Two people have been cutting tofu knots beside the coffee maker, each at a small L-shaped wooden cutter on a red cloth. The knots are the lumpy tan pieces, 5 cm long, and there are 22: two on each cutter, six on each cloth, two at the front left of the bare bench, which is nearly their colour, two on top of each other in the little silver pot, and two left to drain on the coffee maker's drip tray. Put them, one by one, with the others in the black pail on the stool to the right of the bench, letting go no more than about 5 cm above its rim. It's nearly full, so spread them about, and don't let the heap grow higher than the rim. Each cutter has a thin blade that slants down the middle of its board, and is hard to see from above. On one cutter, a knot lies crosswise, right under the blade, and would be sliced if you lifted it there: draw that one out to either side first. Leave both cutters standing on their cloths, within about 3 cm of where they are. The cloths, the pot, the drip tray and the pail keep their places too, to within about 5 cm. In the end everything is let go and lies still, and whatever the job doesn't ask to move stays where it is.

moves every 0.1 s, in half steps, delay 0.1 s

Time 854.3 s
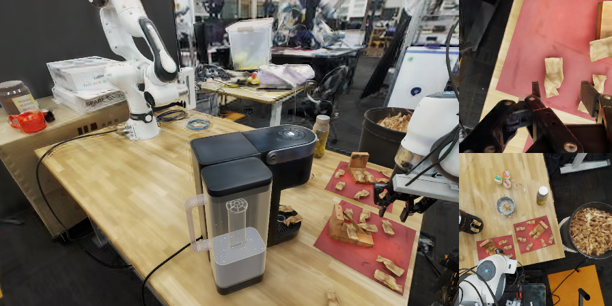C530 R612625367500600501406500535049e639461322

hold
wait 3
R500526500
R500550500
R500564500
R500576502
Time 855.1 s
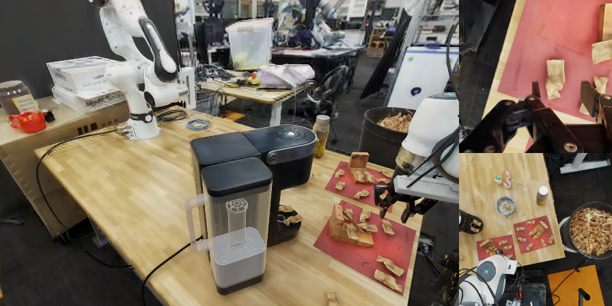C530 R613627366500600501406499534049e638462324

R499564504
R496548509
R493534514
R491524516
R495518513
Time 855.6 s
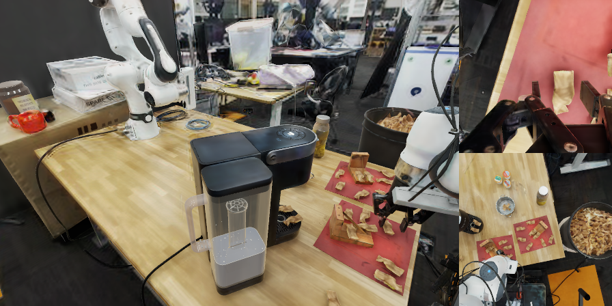C530 R613633366500600501406500534049e634467330

R497514507
R500508502498500500460
R502502500500500500460
R502498500500500500460
R502494500500500500465
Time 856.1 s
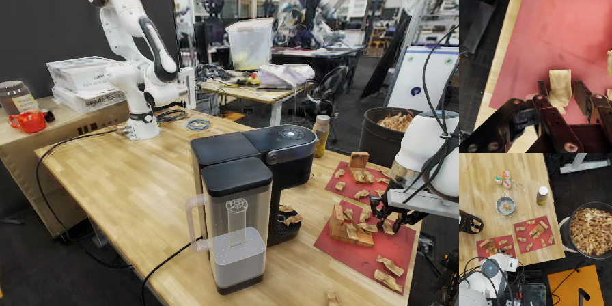C530 R612636367500600500406500534026e633469332

R502494498500500500474
R502494498500500500483
R502494498500500500484
R502494498500500500484
R502494498
R502494498
R502494498
R502494498
R504470499
R504448499
R519414513
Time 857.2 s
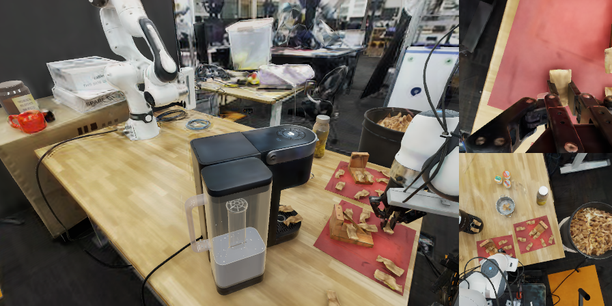C530 R612634368499600501406499535016e635467329

R532388528
R559372559
R579366586
R595374605498502500490
R600384619
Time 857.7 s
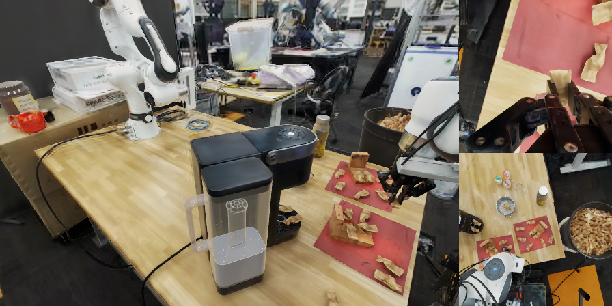C530 R621614379499600502407499536016e646458318

R602398630
R601410637
R602424641496500499490
R603432644
R604442650494502499490
